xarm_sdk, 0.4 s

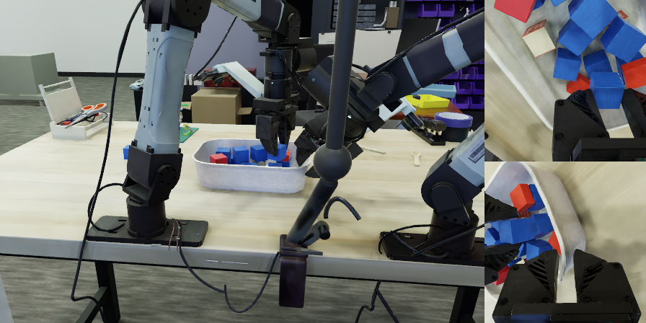R 193 -28 58, 62 32 -72, -40 -66 -64, 17. L 260 37 77, 0 0 -100, 89 -46 0, 30. Camera -547 22 349, 93 10 -36, 11 -99 0
right.set_servo_cartesian([193.0, -27.6, 57.7, -138.4, -16.1, -45.1])
right.set_gripper_position(152)
left.set_servo_cartesian([260.3, 36.8, 77.3, 180.0, 0.3, 62.5])
left.set_gripper_position(270)

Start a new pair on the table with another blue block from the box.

right.set_servo_cartesian([192.8, -27.5, 57.6, -138.3, -16.1, -45.1])
right.set_gripper_position(145)
left.set_servo_cartesian([278.4, 73.1, 138.5, 179.6, 0.0, 55.9])
left.set_gripper_position(162)
